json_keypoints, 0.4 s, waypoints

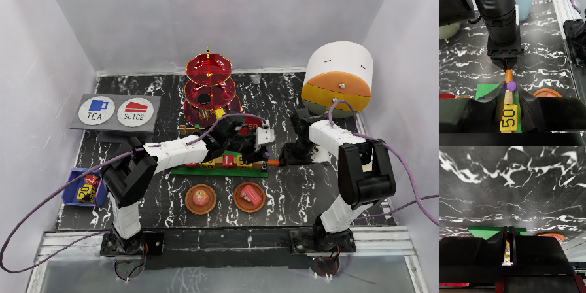R 268 -208 35, 1 7 -100, -100 4 -1, 5. L 251 -136 127, -1 -91 -42, -100 4 -5, 17. Camera -189 3 940, 51 1 -86, -1 -100 -2
{"right": {"points": [266.3, -217.0, 154.4, 280.5, -208.6, 34.9, 255.2, -207.6, 34.6]}, "left": {"points": [251.8, -27.2, 177.7, 232.3, -135.4, 126.2, 268.9, -136.7, 128.1]}}

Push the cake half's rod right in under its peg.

{"right": {"points": [259.2, -208.3, 166.6, 276.7, -196.0, 47.9, 252.6, -194.9, 46.9]}, "left": {"points": [251.8, -27.1, 177.7, 240.3, -135.6, 126.6, 260.9, -136.3, 127.7]}}
